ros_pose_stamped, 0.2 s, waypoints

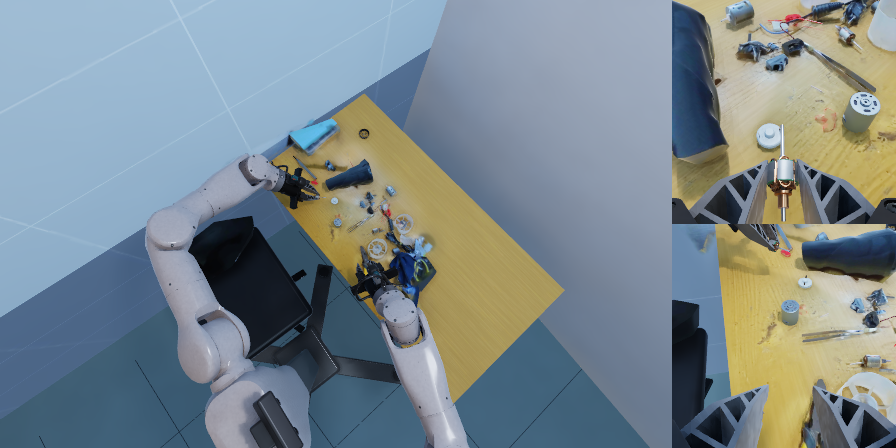R 413 167 153, 15 73 -67, 98 -20 0, 24. L 436 460 68, 56 -48 -67, -65 -76 0, 16. Camera 259 83 1136, 16 23 -96, 81 -59 -1
right_pose: {position: {x: 0.4129, y: 0.1672, z: 0.1532}, orientation: {x: -0.707, y: -0.577, z: -0.317, w: 0.257}}
right_gripper: {position: 0.0243}
left_pose: {position: {x: 0.4361, y: 0.4598, z: 0.0683}, orientation: {x: 0.857, y: -0.320, z: 0.379, w: 0.139}}
left_gripper: {position: 0.0162}

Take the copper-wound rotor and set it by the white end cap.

right_pose: {position: {x: 0.4144, y: 0.1657, z: 0.1528}, orientation: {x: -0.707, y: -0.580, z: -0.313, w: 0.256}}
right_gripper: {position: 0.0240}
left_pose: {position: {x: 0.4435, y: 0.4800, z: 0.0527}, orientation: {x: 0.877, y: -0.252, z: 0.393, w: 0.114}}
left_gripper: {position: 0.0000}
